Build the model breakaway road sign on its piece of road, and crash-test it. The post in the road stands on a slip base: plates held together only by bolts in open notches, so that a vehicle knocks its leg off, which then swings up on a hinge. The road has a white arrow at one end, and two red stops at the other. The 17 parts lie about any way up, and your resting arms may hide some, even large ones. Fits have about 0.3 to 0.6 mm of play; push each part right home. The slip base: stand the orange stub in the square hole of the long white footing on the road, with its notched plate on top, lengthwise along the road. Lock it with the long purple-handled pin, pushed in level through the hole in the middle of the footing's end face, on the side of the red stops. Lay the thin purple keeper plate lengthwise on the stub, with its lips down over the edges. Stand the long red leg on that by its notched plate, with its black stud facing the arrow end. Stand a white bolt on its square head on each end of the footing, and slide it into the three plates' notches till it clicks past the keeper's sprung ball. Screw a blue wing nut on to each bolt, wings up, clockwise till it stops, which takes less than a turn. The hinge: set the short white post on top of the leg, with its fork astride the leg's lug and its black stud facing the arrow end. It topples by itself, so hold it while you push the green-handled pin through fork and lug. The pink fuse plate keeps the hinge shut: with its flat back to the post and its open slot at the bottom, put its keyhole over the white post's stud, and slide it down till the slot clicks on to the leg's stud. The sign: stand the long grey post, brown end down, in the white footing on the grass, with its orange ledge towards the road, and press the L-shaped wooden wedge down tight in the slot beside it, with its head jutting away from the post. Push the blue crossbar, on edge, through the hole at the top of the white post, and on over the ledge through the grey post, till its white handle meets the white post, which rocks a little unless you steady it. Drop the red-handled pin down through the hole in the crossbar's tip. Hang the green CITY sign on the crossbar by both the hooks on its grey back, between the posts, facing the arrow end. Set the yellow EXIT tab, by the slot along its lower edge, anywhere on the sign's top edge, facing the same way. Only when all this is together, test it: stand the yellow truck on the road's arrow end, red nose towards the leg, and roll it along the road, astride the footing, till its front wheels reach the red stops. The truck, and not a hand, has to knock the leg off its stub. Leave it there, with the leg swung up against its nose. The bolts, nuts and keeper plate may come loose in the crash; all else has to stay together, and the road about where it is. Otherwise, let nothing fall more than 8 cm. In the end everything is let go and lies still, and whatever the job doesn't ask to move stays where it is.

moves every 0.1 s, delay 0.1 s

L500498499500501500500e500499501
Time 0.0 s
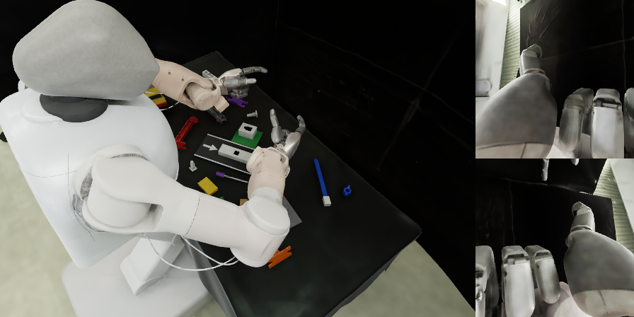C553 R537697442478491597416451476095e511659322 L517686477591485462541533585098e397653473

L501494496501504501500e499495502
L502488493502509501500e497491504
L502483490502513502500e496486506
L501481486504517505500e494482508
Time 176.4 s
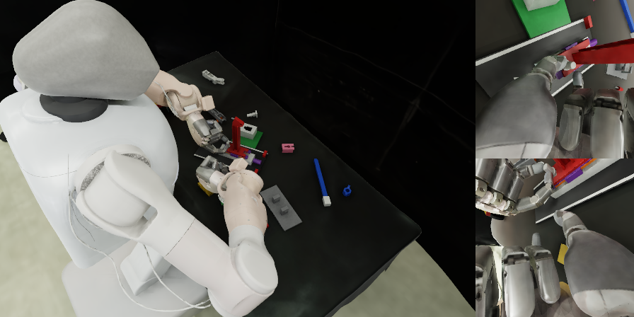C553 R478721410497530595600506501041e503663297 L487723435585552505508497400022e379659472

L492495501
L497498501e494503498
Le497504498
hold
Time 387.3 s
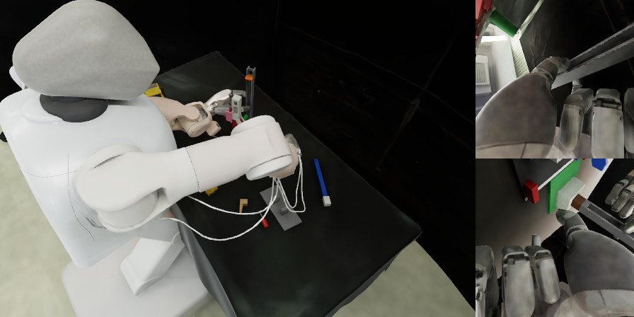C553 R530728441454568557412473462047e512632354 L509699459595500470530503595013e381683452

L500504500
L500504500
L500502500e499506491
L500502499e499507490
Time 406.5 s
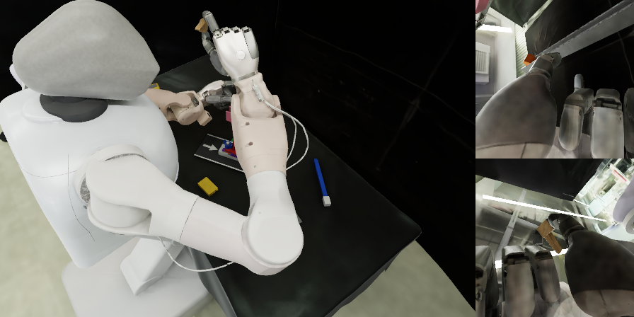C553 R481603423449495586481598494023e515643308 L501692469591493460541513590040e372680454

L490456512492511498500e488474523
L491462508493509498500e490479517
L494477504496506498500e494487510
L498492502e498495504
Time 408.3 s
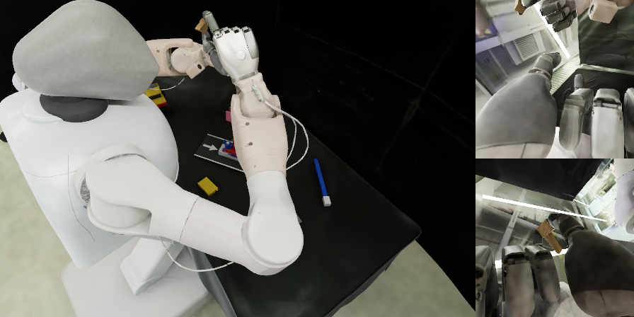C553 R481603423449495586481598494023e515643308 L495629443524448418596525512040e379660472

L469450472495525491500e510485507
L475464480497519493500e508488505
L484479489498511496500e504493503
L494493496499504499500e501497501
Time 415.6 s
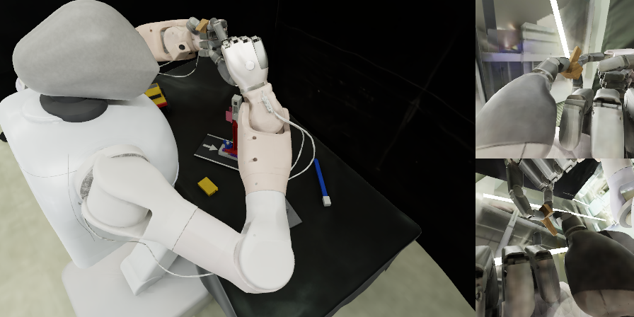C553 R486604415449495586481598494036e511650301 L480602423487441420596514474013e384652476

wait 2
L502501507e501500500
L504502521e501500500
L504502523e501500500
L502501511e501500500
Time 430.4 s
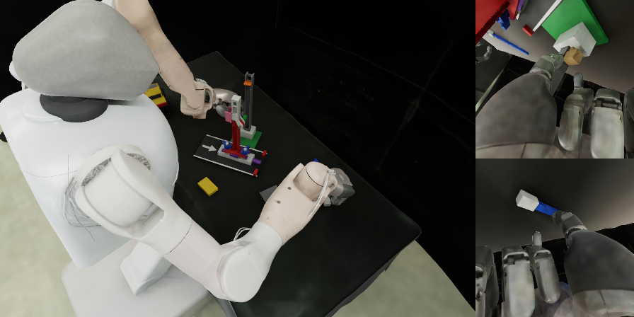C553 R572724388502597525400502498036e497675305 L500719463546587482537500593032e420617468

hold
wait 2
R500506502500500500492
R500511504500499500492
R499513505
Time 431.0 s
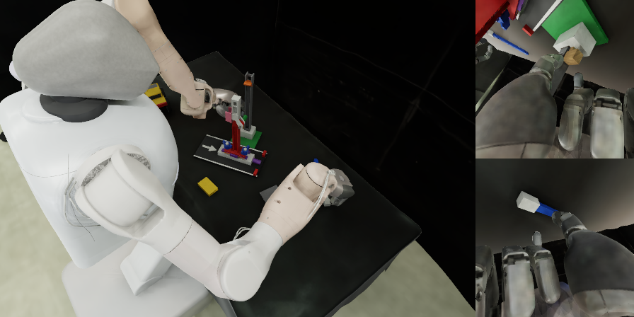C553 R572726389502597524400502498033e497676305 L500719463546587482537500593032e420617468

R500511504
R500511503e494509508
R500511503e493510509
R499511504
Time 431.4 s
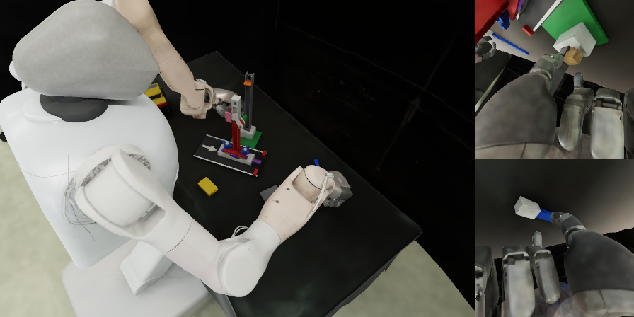C553 R573731390502597524400502498030e496678308 L500719463546587482537500593033e420617468

R500509503
R500509503
R500506502
R501505502
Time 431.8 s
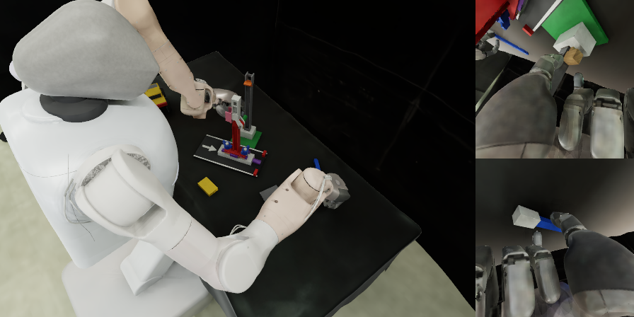C553 R572735391501597524400502498030e495679311 L500719463546587482537500593033e420617468

R501506502e494507507
R500505501501500500493e493508506
R498505501501500500493
R500502500500500500485
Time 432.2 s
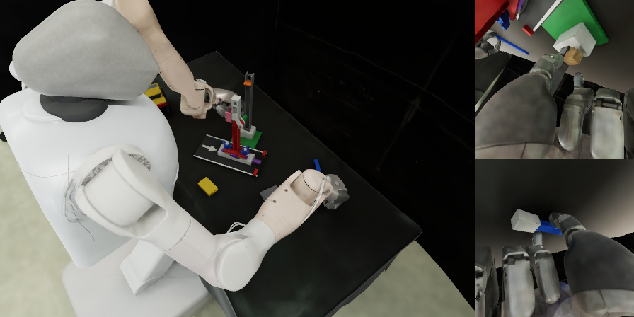C553 R572737392502597525400502498025e493681312 L500719463546587482537500593033e420617468

R500501500500500500488
R500500500500500500487
R500500500500500500491
R500498500500500500491e495505504
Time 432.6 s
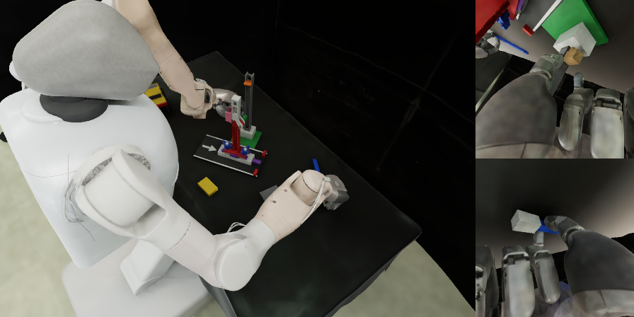C553 R573737392502597525400502498012e493682313 L500719463546587482537500593033e420617468

R500496500500500500491e494506504
R499492501
R500488500
R501486499
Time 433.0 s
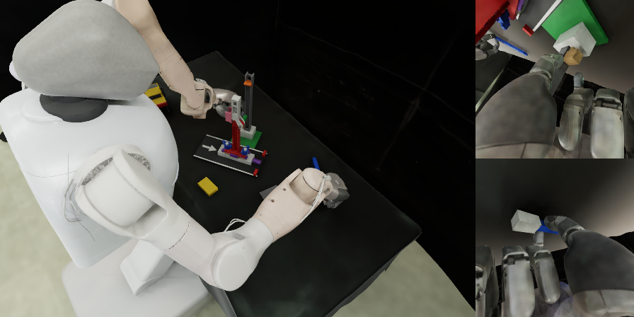C553 R572735392502597525400502497012e492683313 L500719463546587482537500593033e420617468

R501490499
R500496499
Re497503502
Re497503503
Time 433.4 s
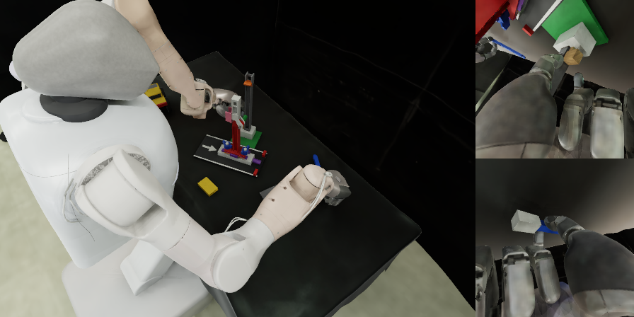C553 R572731392502597525400503498012e492683313 L500719463546587482537500593033e420617468

hold
hold
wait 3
L495499511499500500500e490500506
L480498534497501499500e469500518
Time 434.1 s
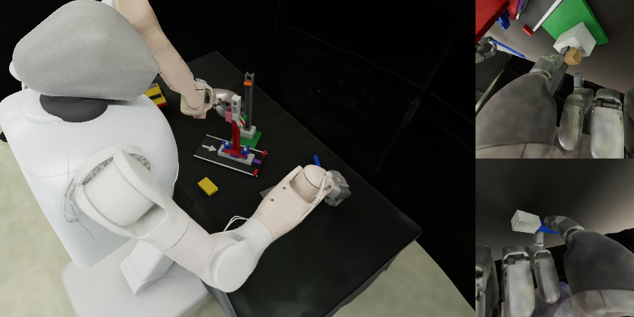C553 R572731392502597525400502498012e491683313 L500719464545587482537500593033e418617469

L467497548495502497500e452501523
L471498538495501498500e460501517
L487499516e482501507
L498499503
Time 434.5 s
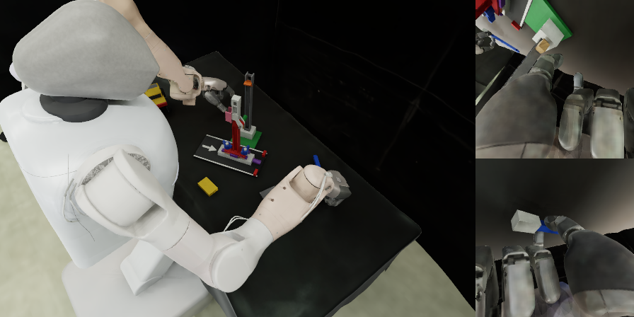C553 R572731392502597525400502498012e491683313 L489718478547585476539505592033e404617476

hold
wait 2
L500501497498500500500e499502501
L500503490494500501500e496505502
L501506481489500502500e493510503
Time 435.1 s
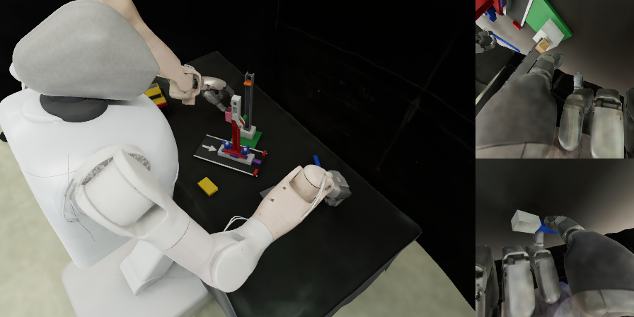C553 R572731392502597525400502498012e491683313 L489718477547584473540507592033e403618476

L501507473484501502500e490514504
L501504467480501502500e486517505
L501499464477502501500e482519505
L501492463475503501500e479520505
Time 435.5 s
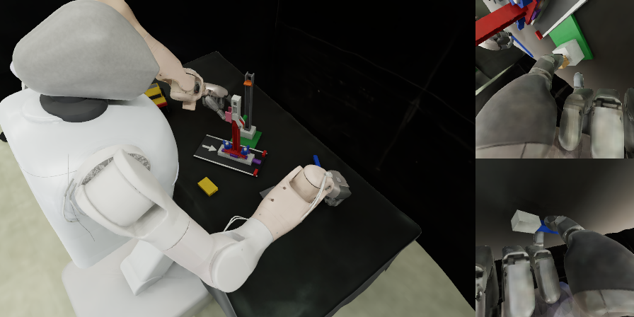C553 R572731392502597525400502498012e491683313 L490720465544576451541532586033e398624478

L500485466473503500500e477520504
L498477471473503498500e475519503
L497468477473504496500e472518501
L494462484474505495500e472516500
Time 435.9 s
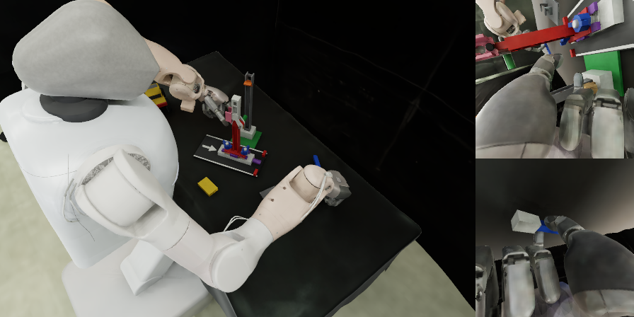C553 R572731392502597525400502498012e491683313 L490712450541549423546562564033e388632480

L491458493477505493500e472513499
L488456499479505492500e472510498
L486457504482504492500e474508497
L485460507485504492500e476505497
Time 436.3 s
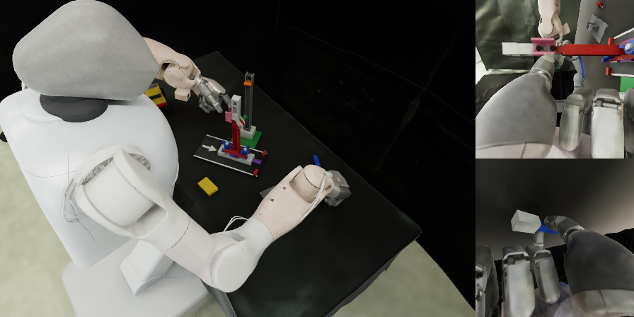C553 R572731392502597525400502498012e491683313 L486693447537516408558573536033e376638479

L484464508488504493500e480503497
L485470509491503494500e483502497
L488478507494503495500e488501498
L493488504496502497500e493501499
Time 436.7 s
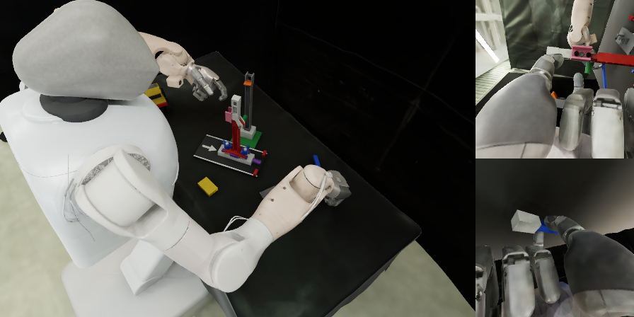C553 R572731392502597525400502498012e491683313 L480679450532497405567571521033e368639478

L498496501e497500499
hold
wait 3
L506500496498500499500e505505500
L519503484492501494500e518521498
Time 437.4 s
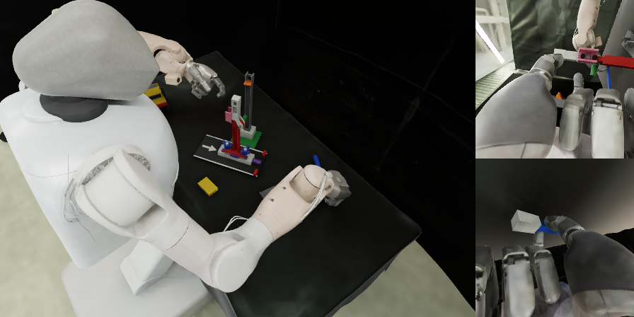C553 R572731392502597525400502498012e491683313 L479677450531494405569570518033e368641477

L532506472485501489500e531541493
L535508467480500488500e534552485
L529507471480498489500e528550480
L517505482486498493500e516534483
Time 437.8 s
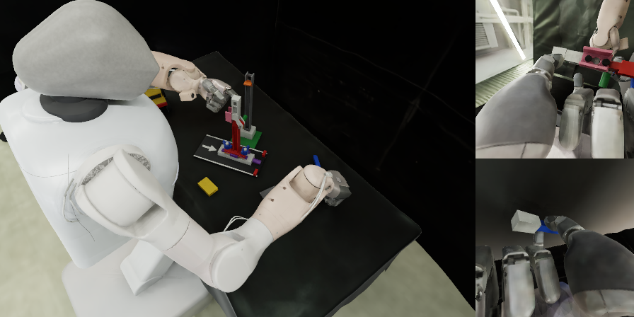C553 R572731392502597525400502498012e491683313 L492679440529468410579561503033e378655474

L506503493494499498500e506514492
L501501498
hold
hold
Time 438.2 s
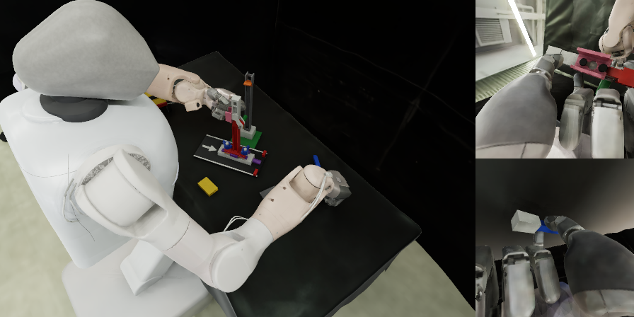C553 R572731392502597525400502498012e491683313 L495680437529459413581558499033e382663470

hold
R500496504e501499501
R500486516503498499491e505497503
R498471531507495497491e509493505
R494455543510492496491e514489506
R489442553512490496491e518485508
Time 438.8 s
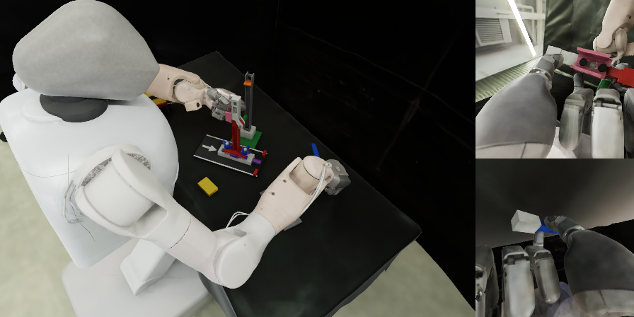C553 R571722402502595532400505492012e494681315 L495680437529459413581558499033e382663470

R482433559513488496491e521481511
R472426561513485495491e523477511
R461422559513483496491e524472510
R450421554512482497491e524468509
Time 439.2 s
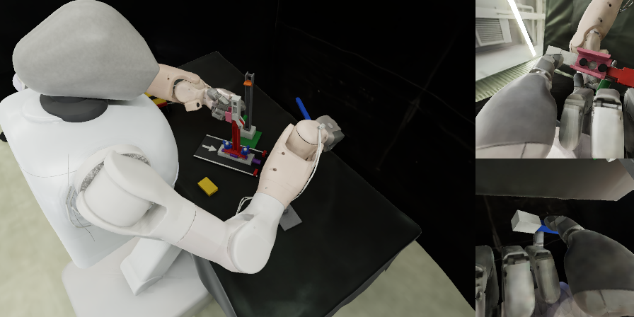C553 R560693427499587550405514473012e503672319 L495680437529459413581558499033e382663470

R441425546511482498491e523464508
R433434536508481499491e521461506
R429445524505481500491e519458504
R427456513502482502491e516456501
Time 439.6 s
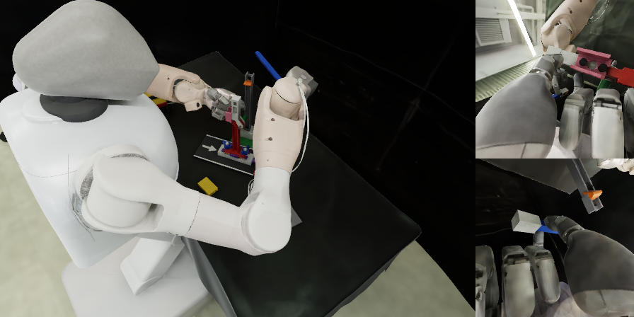C553 R532663446483579559416520449012e512656322 L495680437529459413581558499033e382663470

R428468502498483503491e513455498
R432479492496485504491e510454495
R440490483493488505491e506455492
R448498476491491506491e502457490
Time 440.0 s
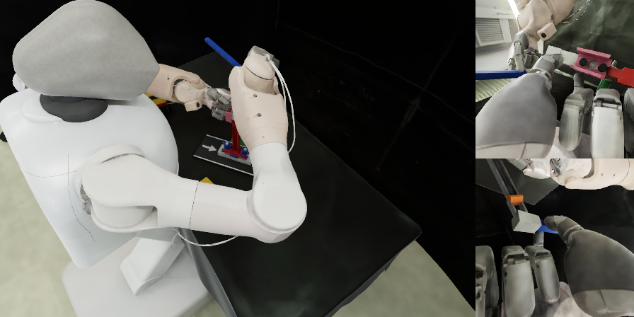C553 R500651445464579549431513429012e518637321 L495680437529459413581558499033e382663470

R454503471489494507491e499458487
R462508468488497508491e496462486
R469510466488499508491e494466484
R476510466488502508491e493470484
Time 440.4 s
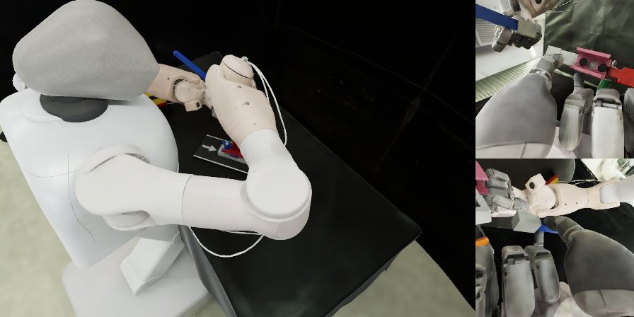C553 R480654432451581531438492422012e517620316 L495680437529459413581558499033e382663470

R480510468489503507491e492474484
R483509470490504507491e491478485
R487508473490505507491e491481486
R490506477492505506491e492485487
